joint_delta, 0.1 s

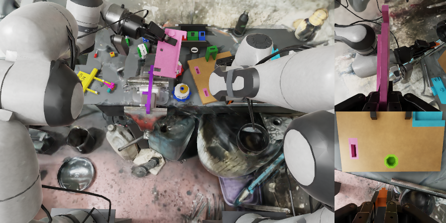R joints 25 14 -18 -138 7 149 -15, 489 -251 70, -2 -2 -100, 27 -96 1, 17. L joints -12 40 10 -87 -79 76 -125, 586 -15 296, -37 -92 -12, 30 0 -95, 9. Camera 72 -2 922, 39 0 -92, 2 -100 1

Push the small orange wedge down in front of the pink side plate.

R473461486443493540447483 L500500500500500500500491
